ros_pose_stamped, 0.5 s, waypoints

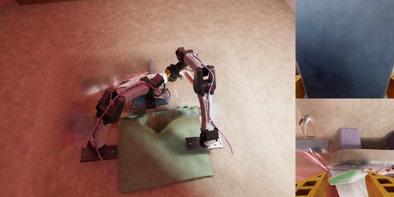R 471 -158 25, -4 57 -82, -100 -8 -1, 44. L 310 -23 28, 18 -7 -98, -98 1 -18, 92. Camera -161 27 948, 46 -3 -89, -9 -100 -2
right_pose: {position: {x: 0.4707, y: -0.1583, z: 0.0251}, orientation: {x: -0.702, y: 0.646, z: 0.218, w: 0.205}}
right_gripper: {position: 0.0441}
left_pose: {position: {x: 0.3097, y: -0.0227, z: 0.0280}, orientation: {x: -0.698, y: 0.710, z: -0.086, w: 0.039}}
left_gripper: {position: 0.0923}

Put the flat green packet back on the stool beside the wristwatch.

right_pose: {position: {x: 0.4679, y: -0.1493, z: 0.0173}, orientation: {x: -0.703, y: 0.645, z: 0.218, w: 0.205}}
right_gripper: {position: 0.0183}
left_pose: {position: {x: 0.3063, y: -0.0235, z: 0.0531}, orientation: {x: -0.697, y: 0.709, z: -0.098, w: 0.039}}
left_gripper: {position: 0.0926}
